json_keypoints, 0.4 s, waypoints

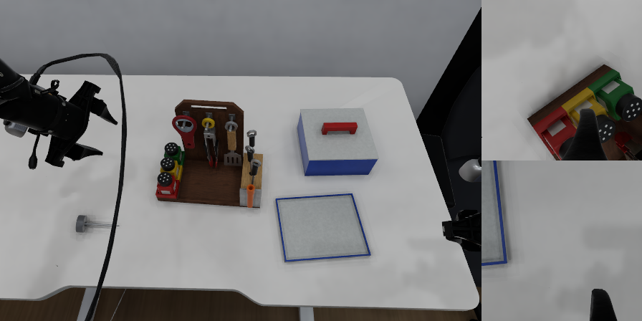R 206 -353 158, 33 0 -94, -1 -100 0, 36. L 375 254 166, 37 -25 -89, 81 -39 45, 55. Camera 9 -10 634, 56 1 -83, 2 -100 0
{"right": {"points": [165.7, -352.4, 270.6, 206.2, -324.7, 157.6, 205.5, -380.6, 157.5]}, "left": {"points": [330.6, 283.7, 273.2, 405.4, 239.0, 182.7, 345.2, 268.1, 149.4]}}

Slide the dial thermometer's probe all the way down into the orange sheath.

{"right": {"points": [165.8, -352.4, 270.6, 206.1, -324.1, 157.5, 205.4, -381.1, 157.4]}, "left": {"points": [276.5, 361.8, 218.0, 322.9, 329.3, 105.7, 247.5, 331.4, 99.4]}}
